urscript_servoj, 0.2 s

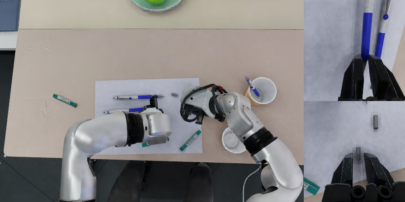R joints -57 -54 53 7 31 31 51, 301 -85 16, 8 56 -83, 97 -24 -7, 14. L joints -103 20 -99 5 77 -74 -32, 289 30 29, 42 16 -89, 89 11 44, 9. Camera 164 -25 864, 18 5 -98, 3 -100 -5
servoj([-0.9892, -0.9422, 0.9229, 0.1234, 0.5447, 0.5479, 0.8915]) # right
rq_move(210) # right
servoj([-1.8010, 0.3536, -1.7317, 0.0946, 1.3469, -1.2869, -0.5644]) # left
rq_move(228) # left

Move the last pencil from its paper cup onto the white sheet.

servoj([-1.0114, -0.9924, 0.9002, 0.0661, 0.5749, 0.5937, 0.9105]) # right
rq_move(199) # right
servoj([-1.7777, 0.3707, -1.7424, 0.0832, 1.4193, -1.2528, -0.5319]) # left
rq_move(255) # left
